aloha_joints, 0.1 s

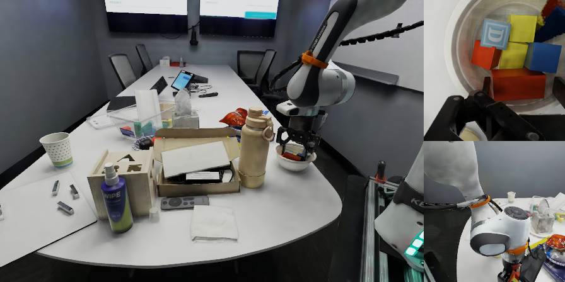R joints 5 5 -31 -161 13 165 -132, 324 -177 59, 0 1 -100, -100 -6 0, 74. Camera 180 551 447, 52 -73 -44, -81 -59 2
[0.083, 0.087, -0.535, -2.810, 0.219, 2.886, -2.309, 0.84]

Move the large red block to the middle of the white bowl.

[0.082, 0.111, -0.519, -2.801, 0.248, 2.900, -2.330, 0.80]
